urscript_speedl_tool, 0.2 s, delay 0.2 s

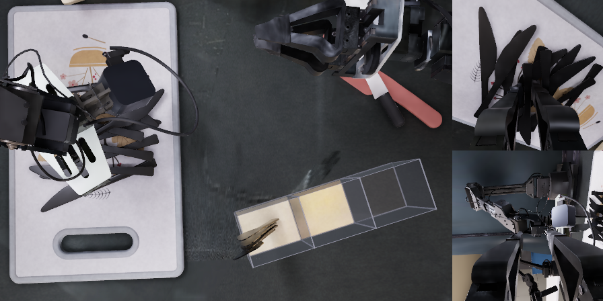R 48 488 146, -99 0 13, 0 100 -1, 25. L -178 679 59, 1 100 0, -53 0 85, 10. Camera 709, 2 100 7, 100 -2 0

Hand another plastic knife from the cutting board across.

speedl(in_tool([0.000, 0.000, 0.000, 0.00, 0.00, 0.00]), a=5) # right
rq_move(150) # right
speedl(in_tool([-0.036, -0.006, -0.141, 0.00, -0.02, -0.07]), a=5) # left
rq_move(244) # left
